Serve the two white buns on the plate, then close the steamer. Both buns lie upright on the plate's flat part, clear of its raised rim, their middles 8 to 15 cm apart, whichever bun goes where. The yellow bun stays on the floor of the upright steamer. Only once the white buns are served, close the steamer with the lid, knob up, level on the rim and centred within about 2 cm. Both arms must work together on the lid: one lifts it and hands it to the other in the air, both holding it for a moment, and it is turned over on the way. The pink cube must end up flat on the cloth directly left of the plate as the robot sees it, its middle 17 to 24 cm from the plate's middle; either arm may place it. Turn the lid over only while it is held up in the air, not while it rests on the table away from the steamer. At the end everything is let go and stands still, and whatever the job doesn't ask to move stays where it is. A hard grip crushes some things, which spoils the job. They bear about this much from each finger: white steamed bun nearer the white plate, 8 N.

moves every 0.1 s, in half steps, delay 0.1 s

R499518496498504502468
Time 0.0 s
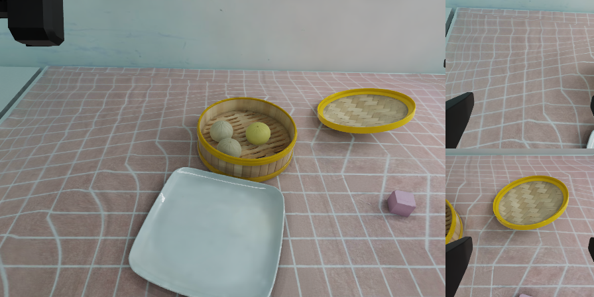C545 R585549341498567574600502501085 L432545343498566575600501502087

R498536489493508503468
R496560483489512506480
R497572479489514506500
R496594472485518505505
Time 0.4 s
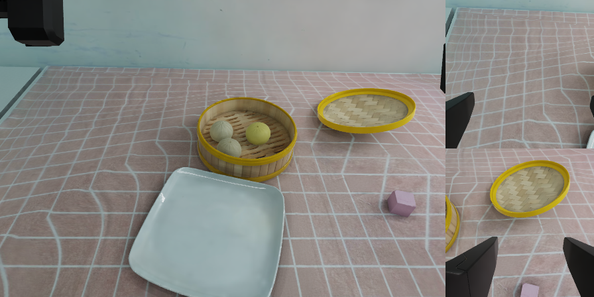C545 R584558338500571570600504495051 L432545343498566575600501502086

R495606468485522505500
R493614466485524505500
R493616466485522503500
R495610468485520501500
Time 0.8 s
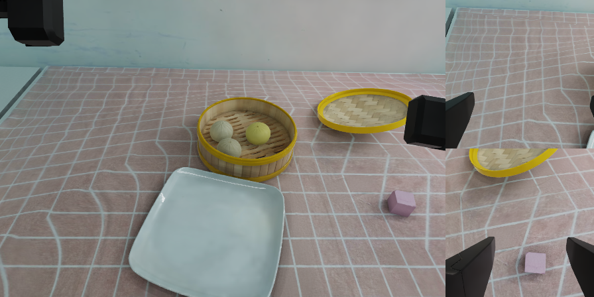C545 R583579332508579561598506480052 L432545343498566575600501502086

R497606469488520499500
R496590472492516498500
R495576476495512497500
R497552485497508497500
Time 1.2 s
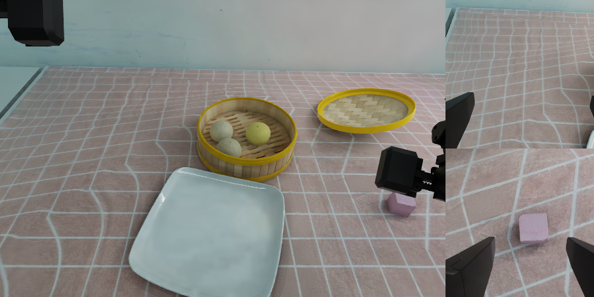C545 R582601325516583553594502467052 L432545343498566575600501502086

R498540489496506499500
R499520496
R500506500
hold
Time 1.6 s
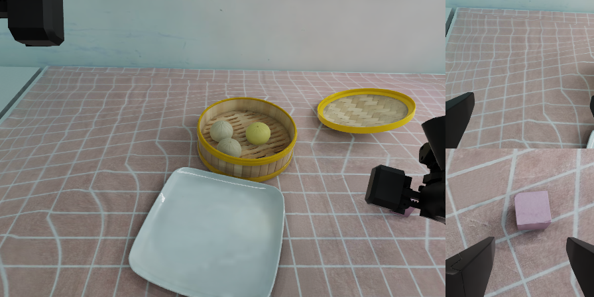C545 R581606323518584551594501465052 L432545343498566575600501502086

hold
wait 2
R507514514500498498500
R517528526500494498500
R521546535
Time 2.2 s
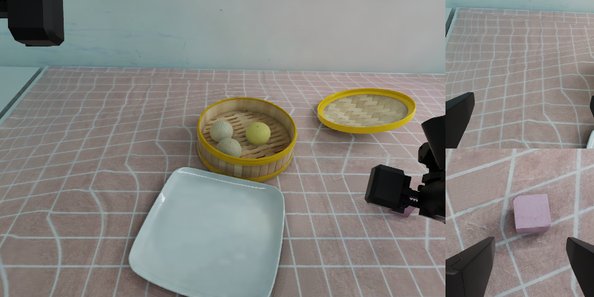C545 R583609326518583552594501466052 L432545343498566575600501502086

R520554541
R513548534
R509536525
R504520511
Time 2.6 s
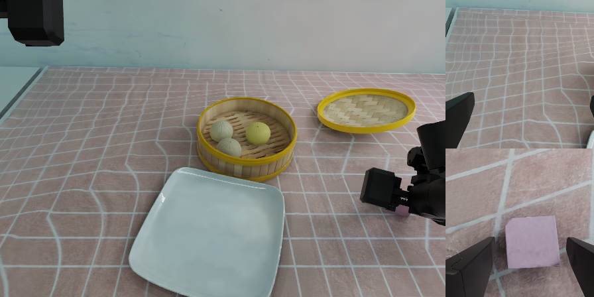C545 R586618332517584552594501467052 L432545343498566575600500502086

R502508502
hold
hold
hold
R500500500500500500474
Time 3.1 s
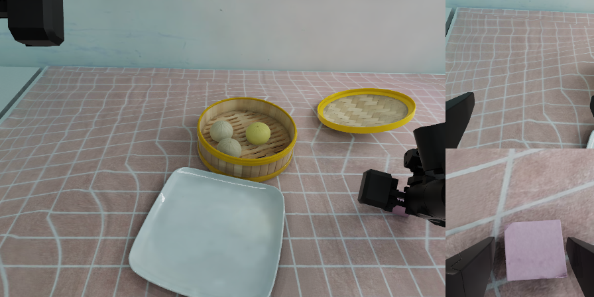C545 R586619333517584552594501467052 L432545343498566575600500502086

R500500500500500500474
R500500500500500500486
hold
hold
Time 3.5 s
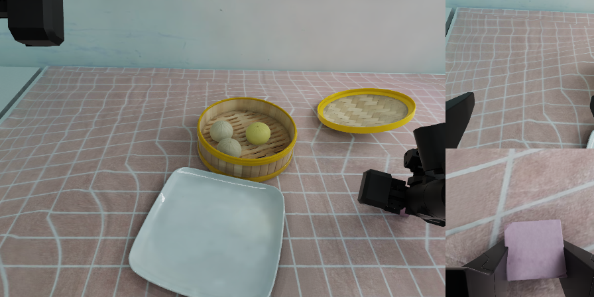C545 R586619333517584552594501467027 L432545343498566575600500502086

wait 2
R501486496
R500474492
R501458488
R501450486
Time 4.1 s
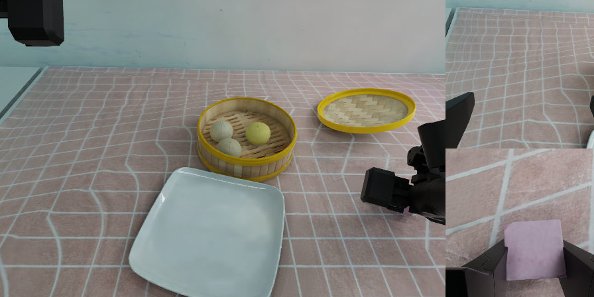C545 R586615332517584552594501467028 L432545343498566575600500502086

R501452486
R501458488
R499476494
R500490498
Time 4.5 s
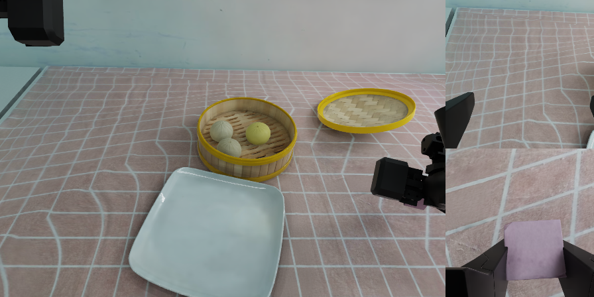C545 R586606329517584552595500468028 L432545343498566575600500502086

hold
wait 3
R478498499500490500500
R456494496500480502500
R426490494500468500500
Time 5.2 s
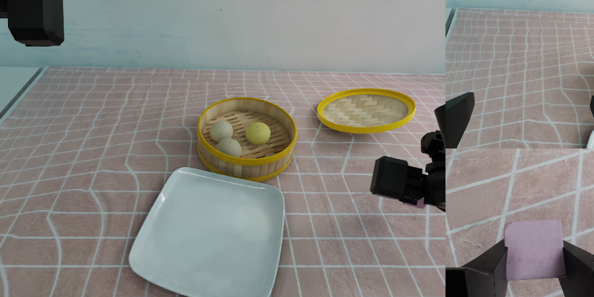C545 R584606329515584553596501471028 L432545343498566575600500502086

R410486492500460500500
R386486489500452500500
R372486488498446500500
R361490488498444500500
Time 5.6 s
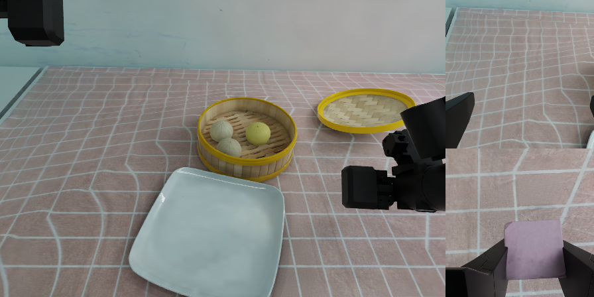C545 R564603327499584554600501500028 L432545343498566575600500502086

R361494488500446500500
R360496485500450500500
R360498485500452500500
R359500487500454500500
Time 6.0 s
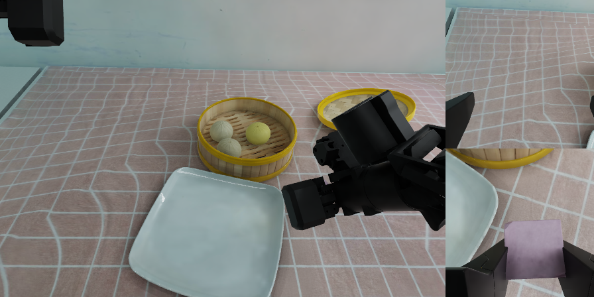C545 R537603323480584550593501536028 L432545343498566575600500502086

R361504488500456500500
R360504485500458500500
R362504486502460500500
R360502485502464502500
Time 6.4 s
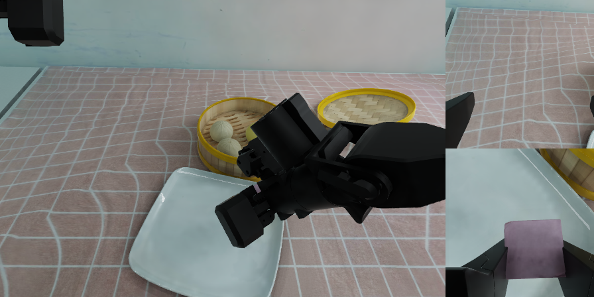C545 R506604320465584540576501565028 L432545343498566575600500502086

R360504485500466502500
R359502487500468502500
R362502486502470500500
R362502486502470500500
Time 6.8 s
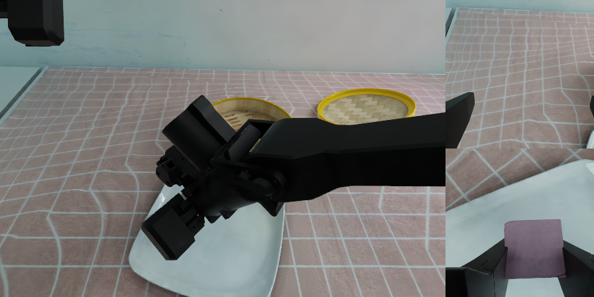C545 R478605317456584531559501580028 L432545343498566575600500502086

R362502486502470500500
R372512488502474502500
R383524490502478502500
R421544495500488500500
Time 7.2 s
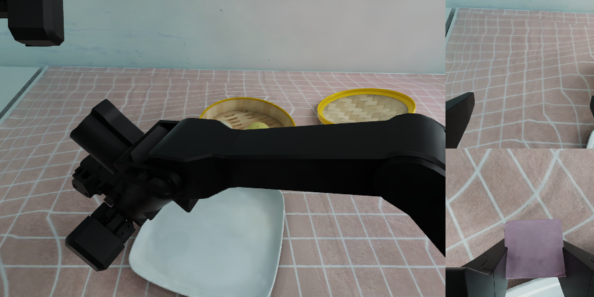C545 R452608315450583524544501590028 L432545343498566575600500502086

R454558502500494500500
R481552504
R491540504
R495516503
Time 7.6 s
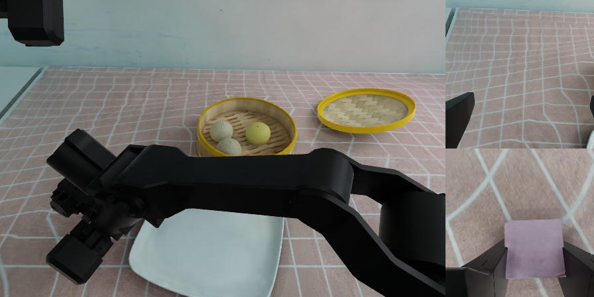C545 R447618315449583522542501591028 L432545343498566575600500502086

R498506502
hold
hold
R500500500500500500535
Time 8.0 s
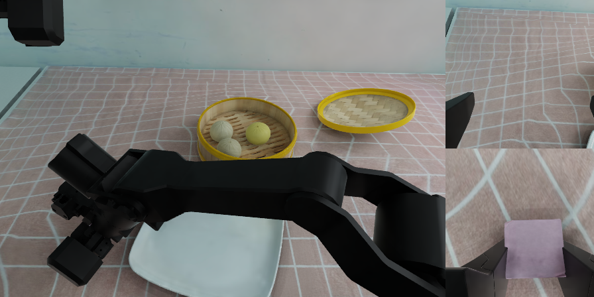C545 R446619315449583522542501591028 L432545343498566575600500502086

R500500500500500500535
R507482497500500500523
R516464493
R528438494
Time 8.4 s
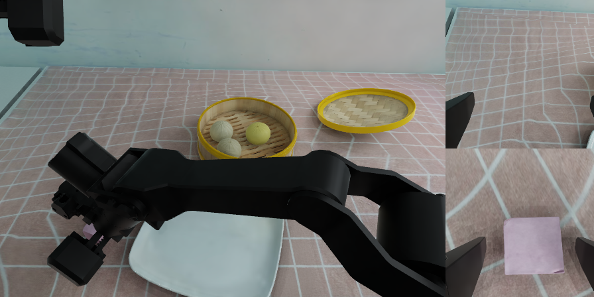C545 R448616314450584522542501591062 L432545343498566575600500502086

R536426494
R561436528500510500500
R581452559500516498500
R592470582498522498500
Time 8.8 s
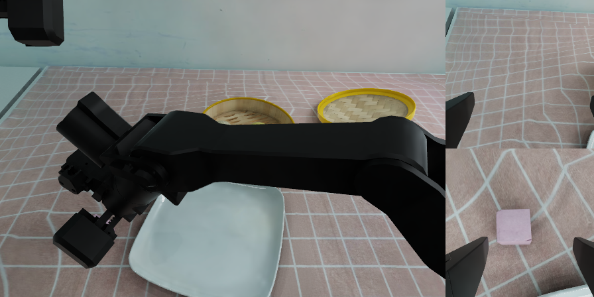C545 R456604317450583524545501589062 L432545343498566575600500502086

R591478588498524498500
R591484588498524500500
R593484590498522498500
R593486590498522498500
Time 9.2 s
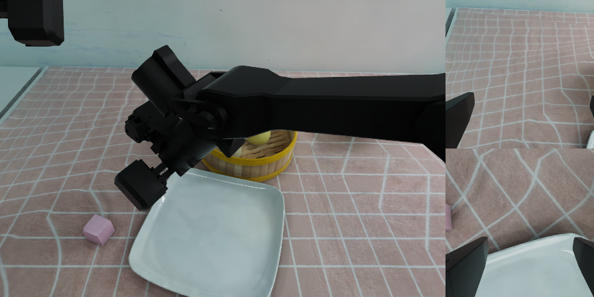C545 R475599336456584531559501581062 L432545343498566575600500502086

R591488590500524500500
R587494587500524500500
R588500585498522500500
R576502574498520500500
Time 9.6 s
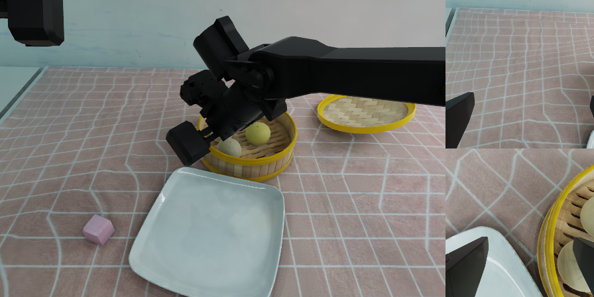C545 R492597354462585537571501570062 L432545343498566575600500502086

R562508561498516500500
R542512542500512500500
R532510532500508500500
R515506516
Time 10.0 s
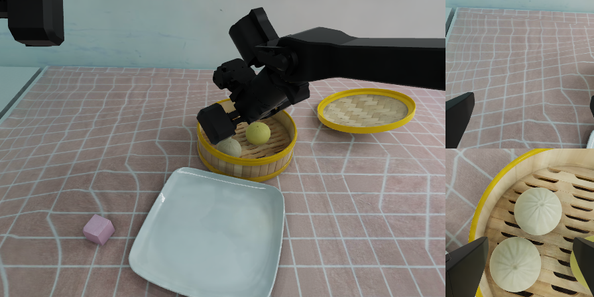C545 R505599366467585541579501561062 L432545343498566575600500502086

R503502505
hold
hold
hold
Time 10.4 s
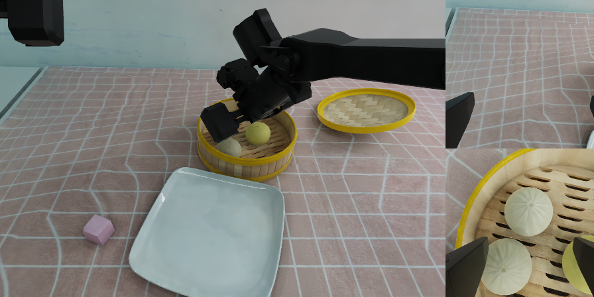C545 R505600366467585541579501561062 L432545343498566575600500502086

hold
R491514514
R482530527
R476546536
R473556537
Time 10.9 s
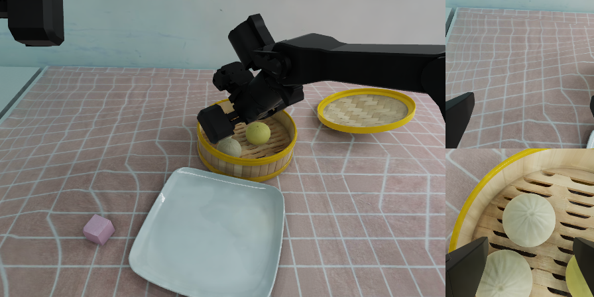C545 R503604370467585540579502561062 L432545343498566575600500502086

R477548530
R485538521
R492516510
R499504504
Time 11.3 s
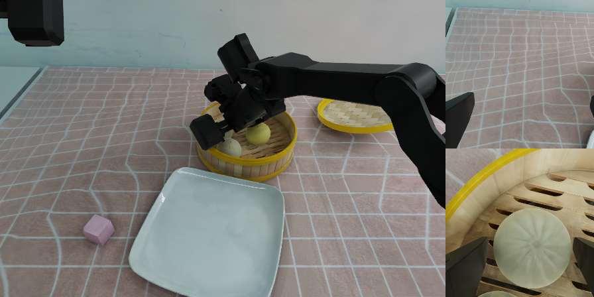C545 R499613375467585540579502561062 L432545343498566575600500502086

hold
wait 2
R498498500500500500487
R500498500500500500487
R500498500500500500495
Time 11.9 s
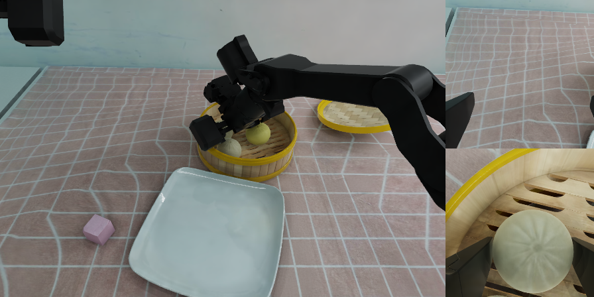C545 R499613375467585540579502561052 L432545343498566575600500502086

hold
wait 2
R500484502503500503500
R500470502505500503500
R502448500509502506500
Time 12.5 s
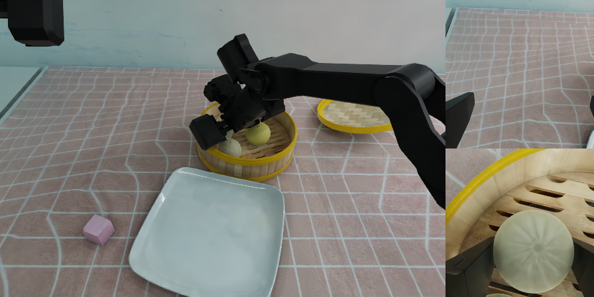C545 R499612375466585541579501561050 L432545343498566575600500502086

R500430500512500509500
R502436500510500508500
R498444500509500506500
R500472498505500503500
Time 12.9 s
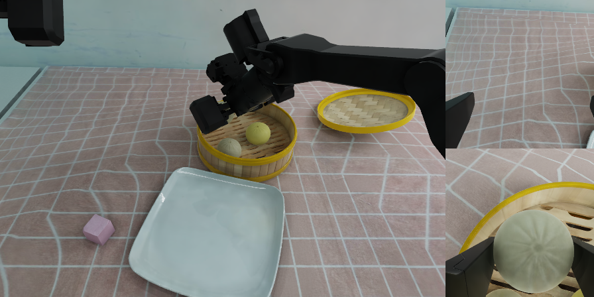C545 R499598375462579548579501561050 L432545343498566575600500502086

R500490500
hold
hold
hold
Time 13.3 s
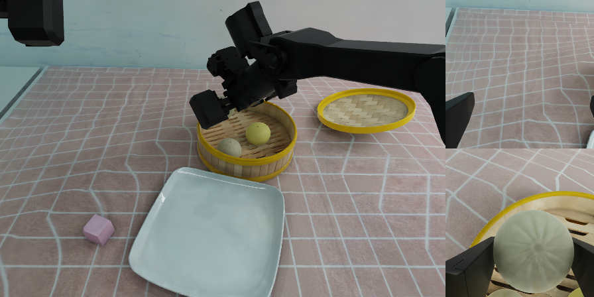C545 R498597375461578548579501562050 L432545343498566575600500502086

hold
R494496480498498498500
R490492461498494498500
R482494434497490497500
R479496420497488497500
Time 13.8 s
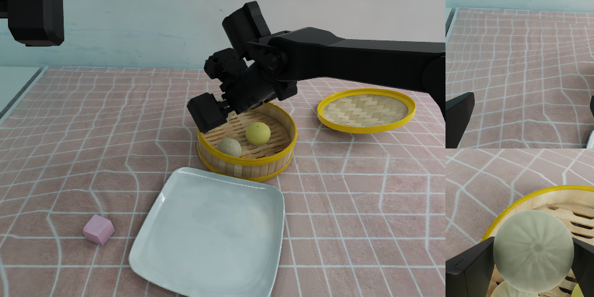C545 R497596370461579547577501563050 L432545343498566575600500502086

R472504397497482497500
R466512384495480497500
R466524376495478495500
R465528373495476495500
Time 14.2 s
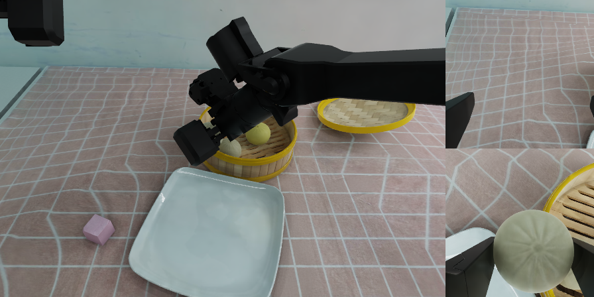C545 R492597349458582539569501573050 L432545343498566575600500502086

R467532374495474495500
R466532376495474495500
R471544389497476495500
R474552404497478495500
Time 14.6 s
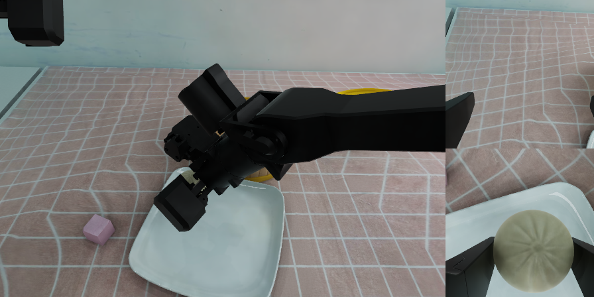C545 R485603324454584529555501584050 L432545343498566575600500502086

R486562444498488498500
R492564474498494500500
R499554496
R498536500
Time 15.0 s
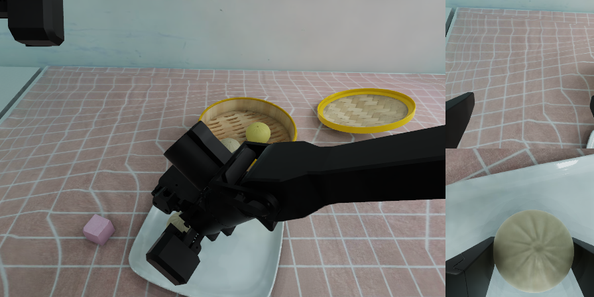C545 R483616313454585524548502588050 L432545343498566575600500502086

R500516500
R500506500
hold
hold
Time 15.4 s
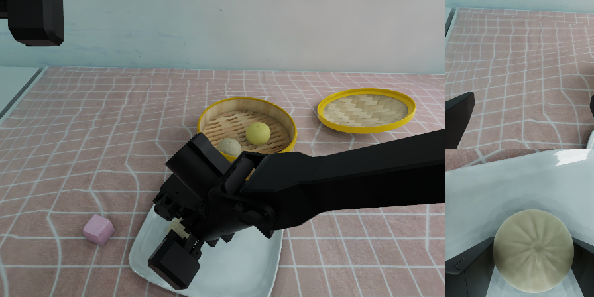C545 R483617313453585524548502588050 L432545343498566575600500502086

R500502500500500498513 L500500500500500500476
R500502500500500498513 L500500500500500500476
R502480500500500500508 L500500500500500500488
R500460500 L500500500500500500509
R505434503502500498500 L516512503496504501500
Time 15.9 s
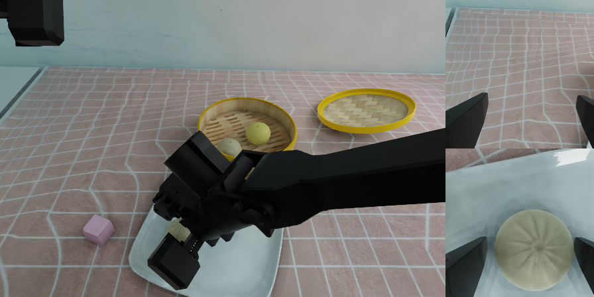C545 R483615313454585524548502588062 L432545343498566575600500502063

R511418505 L531524507492510500500
R554434524512494490500 L551540511487518501500
R590460545524488485500 L562550514485520501500
R615486556528486477500 L582564518481524502500
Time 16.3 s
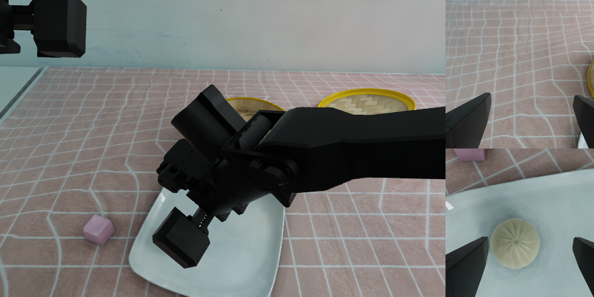C545 R492601318457585529544492589061 L441552345505572570600501492061

R616492559528488477500 L592570520479528503500
R618496557526490475500 L598574522476528507500
R618496557523490472500 L597574524476526507500
R618494557521492470500 L599574524476526507500
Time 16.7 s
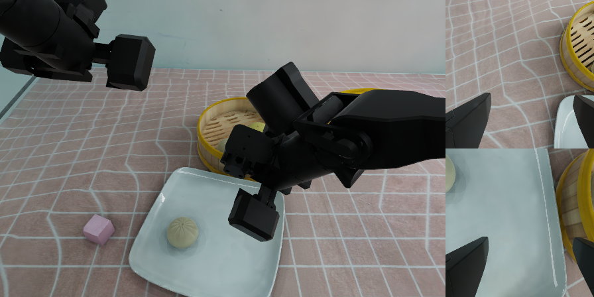C545 R516600330468585541534470589061 L461567349515582555596501473061

R618494557519492469500 L597574524478526507500
R618494557518494467500 L598572522479524510500
R618494557516494467500 L598574522479522510500
R617494555512494466500 L594572521479520510500
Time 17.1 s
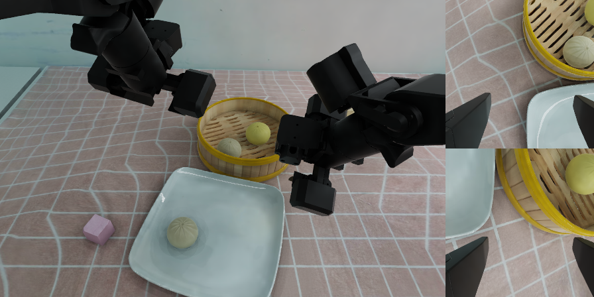C545 R537598341481585550523455586061 L478580353517590541591501459061

R617494555510494465500 L591568522479520510500
R618492557508494465500 L578558519483516511500
R618492557504494464500 L564548516486512509500
R615492556500492463500 L546534512490508506500
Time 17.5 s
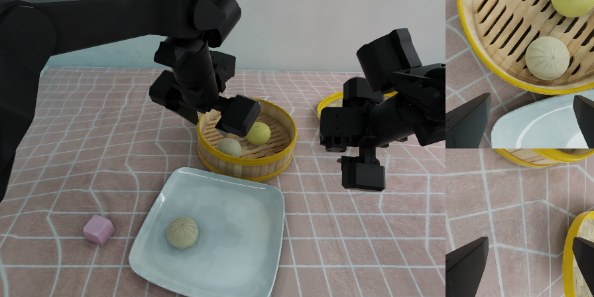C545 R563596354500583555505445583061 L497595357515596525585501447061

R611492553500492465500 L533524509493506505500
R596492546498494471500 L515512505
R582494539497494475500 L503502503
R555496529496496481500
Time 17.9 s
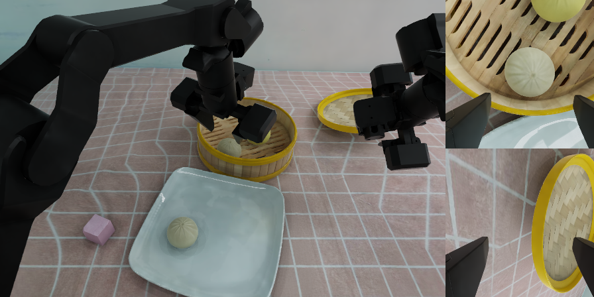C545 R581595363513582555491446584061 L500598358513597521583501445061

R540496521497496487500
R520498511497498493500
R508500502
hold
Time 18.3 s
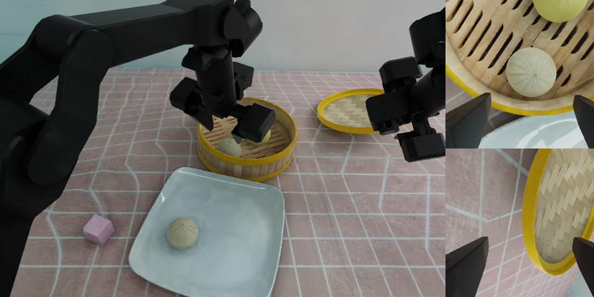C545 R588594367519582554484448584061 L500598358513597521583501445061

hold
hold
hold
L505518505
L510536512502500498500
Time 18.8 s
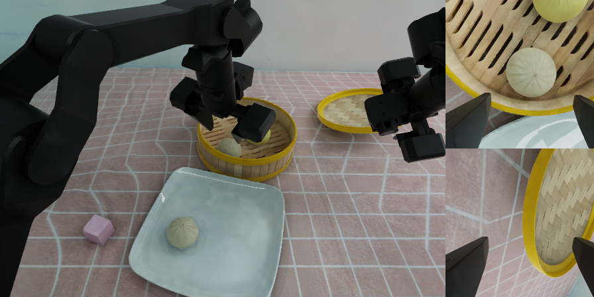C545 R588594367519582554484449584061 L500599358513597522583501445061

L513556515
L513566515
L508554512
L506540510
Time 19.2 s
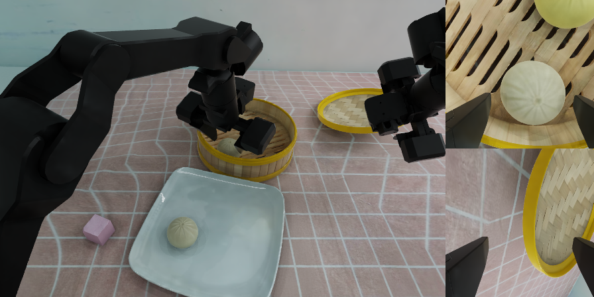C545 R588594367519582554484449584061 L503610361514597522583501444061

L503518505
L502506502
hold
hold
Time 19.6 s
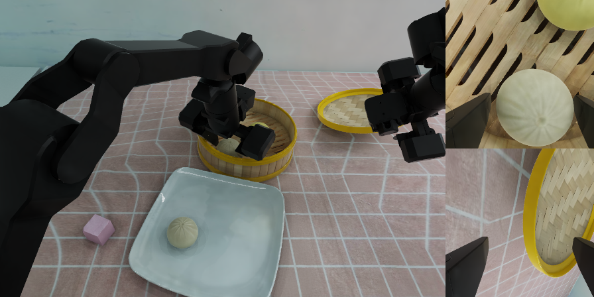C545 R588594367519582554484449584061 L503612362514596522583501444061

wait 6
L500500500500500500487
L498502498500500500487
L500500500
hold
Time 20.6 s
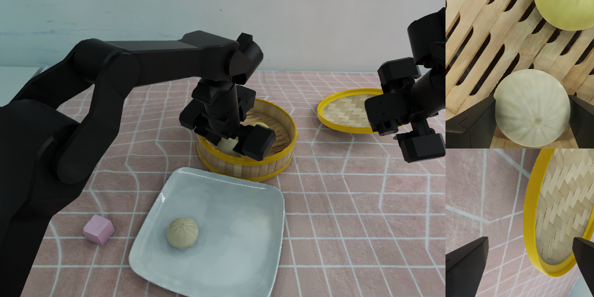C545 R588594367519582554484449584061 L503613362514596522583501444048

hold
hold
hold
L500486498502500498500
L500470498507500497500
